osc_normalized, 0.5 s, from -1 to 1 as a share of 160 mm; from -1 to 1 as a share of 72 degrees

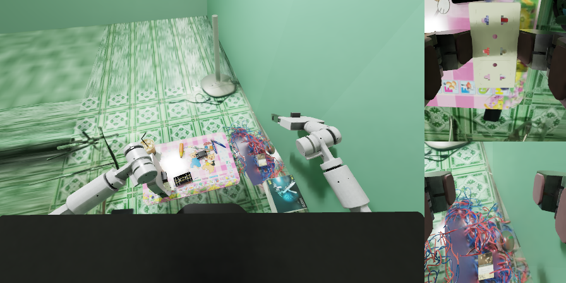R 715 -427 203, 74 0 -68, -2 -100 -1, 101. L 337 259 51, 0 -1 -100, -97 -25 0, 58. Base. Camera 64 -1 1019, 51 0 -86, -1 -100 0

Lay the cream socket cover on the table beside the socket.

[0.000, 0.000, 0.000, 0.000, 0.000, 0.000, -1.00, -0.195, 0.329, -0.179, 0.004, 0.005, -0.033, -0.12, 0.000, 0.000, 0.000]
